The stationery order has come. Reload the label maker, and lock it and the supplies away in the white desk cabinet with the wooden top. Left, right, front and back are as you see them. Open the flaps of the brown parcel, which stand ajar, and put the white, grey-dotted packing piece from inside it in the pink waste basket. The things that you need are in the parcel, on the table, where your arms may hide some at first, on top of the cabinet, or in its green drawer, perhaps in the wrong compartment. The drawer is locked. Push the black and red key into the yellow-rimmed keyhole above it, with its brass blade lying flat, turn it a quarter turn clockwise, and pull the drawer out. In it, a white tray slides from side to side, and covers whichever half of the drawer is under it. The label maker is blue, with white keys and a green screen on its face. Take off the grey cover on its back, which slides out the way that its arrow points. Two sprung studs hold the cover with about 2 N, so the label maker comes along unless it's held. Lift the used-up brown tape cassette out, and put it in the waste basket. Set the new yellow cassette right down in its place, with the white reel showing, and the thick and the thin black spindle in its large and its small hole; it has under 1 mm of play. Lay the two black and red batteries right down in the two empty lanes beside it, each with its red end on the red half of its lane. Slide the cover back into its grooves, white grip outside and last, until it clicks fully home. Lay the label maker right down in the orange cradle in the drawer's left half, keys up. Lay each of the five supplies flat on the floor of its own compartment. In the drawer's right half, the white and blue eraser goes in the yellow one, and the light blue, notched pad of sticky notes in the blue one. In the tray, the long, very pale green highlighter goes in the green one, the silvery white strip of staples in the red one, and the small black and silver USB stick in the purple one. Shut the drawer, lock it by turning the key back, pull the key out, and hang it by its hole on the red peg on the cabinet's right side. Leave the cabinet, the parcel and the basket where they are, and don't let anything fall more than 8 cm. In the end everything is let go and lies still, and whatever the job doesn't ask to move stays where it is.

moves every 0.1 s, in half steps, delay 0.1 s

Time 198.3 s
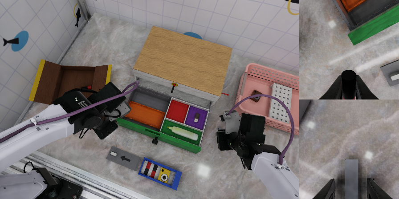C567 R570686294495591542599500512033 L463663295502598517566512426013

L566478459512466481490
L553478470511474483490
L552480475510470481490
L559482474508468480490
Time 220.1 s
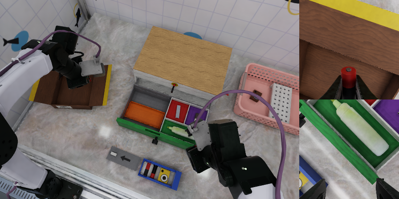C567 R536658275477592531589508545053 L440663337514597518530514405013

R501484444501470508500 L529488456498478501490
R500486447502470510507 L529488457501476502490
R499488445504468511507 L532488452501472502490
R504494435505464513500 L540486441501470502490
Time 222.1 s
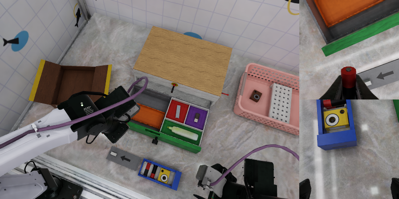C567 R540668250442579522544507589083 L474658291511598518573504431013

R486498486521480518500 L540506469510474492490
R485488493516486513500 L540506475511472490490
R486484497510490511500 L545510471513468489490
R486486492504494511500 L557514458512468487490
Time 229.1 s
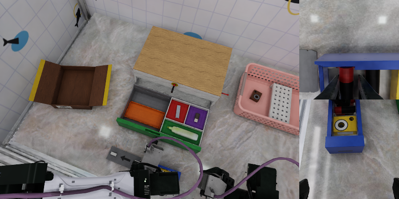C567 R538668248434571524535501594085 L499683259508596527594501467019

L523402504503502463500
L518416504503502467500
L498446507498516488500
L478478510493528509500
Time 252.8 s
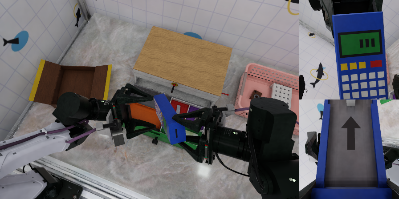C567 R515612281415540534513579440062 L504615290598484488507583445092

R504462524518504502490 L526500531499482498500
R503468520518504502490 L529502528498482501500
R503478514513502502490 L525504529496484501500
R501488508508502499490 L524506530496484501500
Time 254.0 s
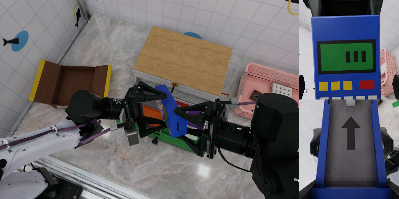C567 R516607284415537538511583445062 L511613291598482489509584447092

L506514528495484504500
L506512523495488504500
L504508518496490501500
L502504510498494501500
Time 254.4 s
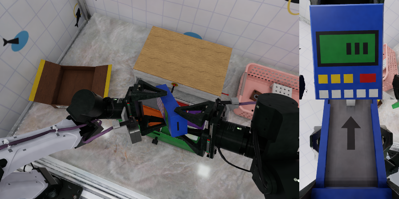C567 R516607284416537539511583445062 L512615294599484495511583446092

hold
hold
hold
hold
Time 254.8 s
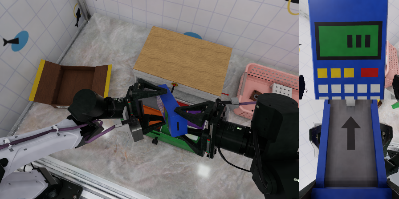C567 R516607284416537539511583445062 L512615295599484497512583446092

L501498496
L499498496
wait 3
L499498498500502500460
L499498498500502500460
L499498498500502500474
L499498498502502499487
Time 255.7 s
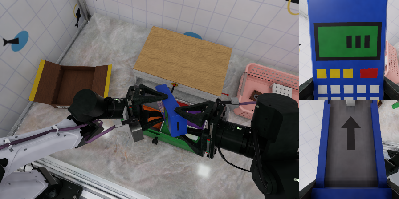C567 R516607284416537539511583445062 L512615295599484497512583446062

R501500497500500500531 L499498498502502499487
R501500497500500500531 L499498498502502499487
R501502497500500500522
R501510496 L498492501
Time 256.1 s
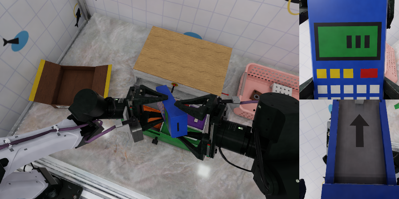C567 R516605284415536540511584448092 L512616294599485496510583445062

R499516498 L498490501
R499516498 L498490501
R525506487 L499490498
R551494475 L500490500
R574484463494500500500 L500492500
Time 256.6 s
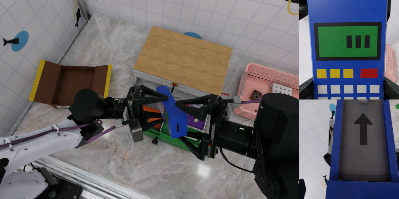C567 R517605284415536540511585448092 L512616294599486495510583445062

R576490451493498492500 L498492501
R566498442494496483500 L498492501
R545534441491496469500 L495508508494492506490
R528562443488498460500 L490524514487486516490
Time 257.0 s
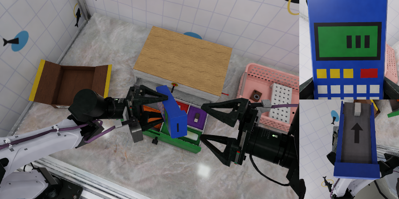C567 R530602280418539543514585450092 L512615294599485495510583446062

R519580453489502453500 L485538523480480526490
R520588461491506446500 L479544525476476532490
R517598466490508444500 L475548526474474535490
R519604470490508442500 L472556529473474537490
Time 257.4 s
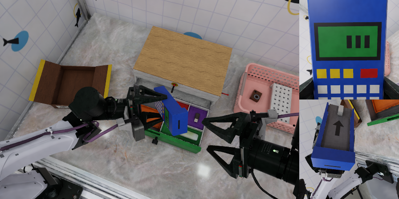C567 R532608274428553544531582452092 L511619296600494502506580441062

R523604477491510441489 L473564531474474539490
R525602480496510442489 L471562532475474541490
R525596487502512440482 L471552532478476540490
R523588494506512440488 L470540530480476539490
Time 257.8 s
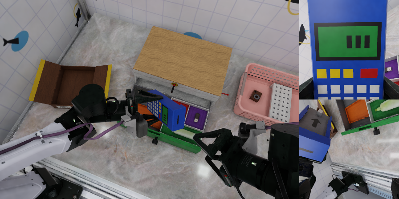C567 R532622269446572544552570451076 L508630300598517513497571430062

R522582503510512441480 L470534528482478538490
R524580506514512440486 L468536524482480538490
R525580510517512441479 L467538521483482540490
R524576513519512440486 L466540519483484542490
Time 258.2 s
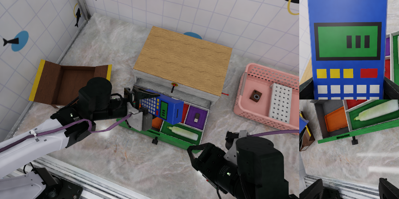C567 R530633267464580548569557456050 L505636304591536521493564424062

R521570516523514441479 L466544519483486542490
R518566519526514442486 L466550519482488543490
R518564519528516443480 L466560519478488546490
R517560524531518444487 L465566515477490549490
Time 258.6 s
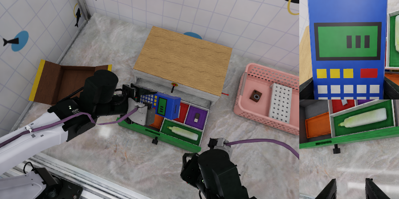C567 R528644266484582555583542462024 L503640308581553525487558420062

R514560527531518446485 L464564511477492549490
R510562528531518446491 L461560510479492548490
R508568529531520446493 L460560508477494549490
R506568528534518447500 L458560507477494549490
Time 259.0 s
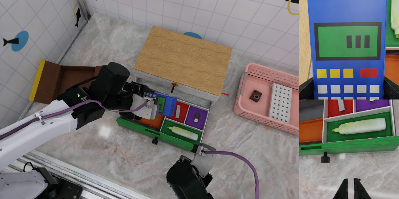C567 R525651268499576565590529468006 L500646311569568524480549415062

R506560528535520451496 L459558504477496547490
R508550527535518455500 L459556498479498542490
R509536524533518462500 L459548494480500537490
R511530519531516468500 L464542488481500530490
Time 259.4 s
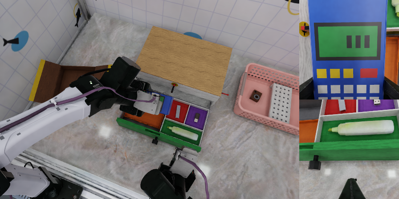C567 R520661271515565575594514470000 L498653314553583520473539412062

R514524514525516470500 L467536486483500523490
R517524511519514472500 L471530485483500519490
R520524508516512473500 L475528484485500516490
R519522506514512474500 L478524487485500516490
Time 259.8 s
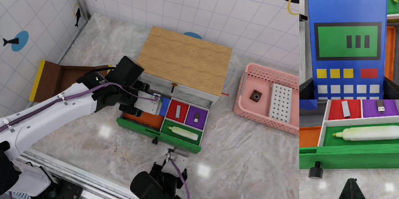C567 R518663273520557580594511469000 L496657315547587518471534411062

R518526502514510474500 L478524487487500516490
R518528498511510472500 L477524485486500514490
R520526497510510475500 L477522483486500514490
R526522495506510476500 L479518482485502512490
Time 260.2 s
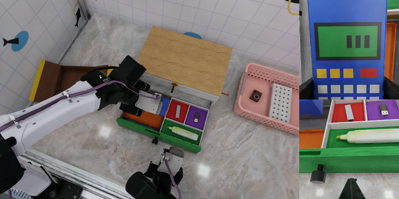C567 R516665274523552582594509469000 L496658315544588517470532410062

R528518494505510479500 L479514482487502511490
R530518493503510480500 L481512482488502509490
R529518492501508480500 L481510482488500509490
R529520492501508480500 L481510482488500509490
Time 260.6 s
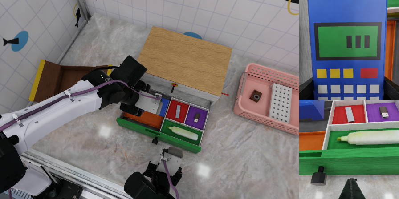C567 R516665275524550583594509468000 L496659315543589516469531410062

R528520490501508480500 L481508483488500509490
R526518490500508483500 L484508487491500505490
R521510492502506487500 L490508489492502503490
R514502497502504493500 L495506491
